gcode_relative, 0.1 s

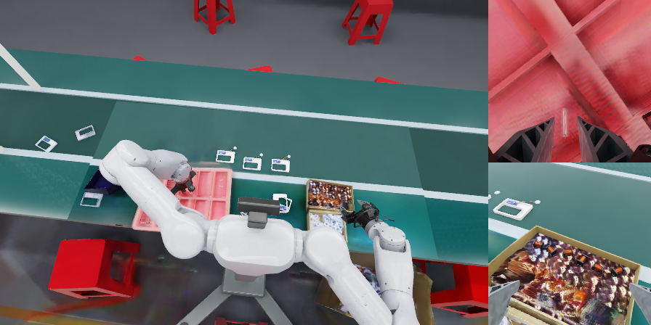R 254 -410 179, 75 28 -59, 36 -93 1, 82. L 300 342 32, 0 0 -100, -82 57 0, 17. Camera -152 30 1266, 46 3 -89, 10 -99 2

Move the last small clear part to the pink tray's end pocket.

T2 G91 G1 X0.1 Y0.0 Z-1.4 A0.0 B0.0 C0.0 S17.2
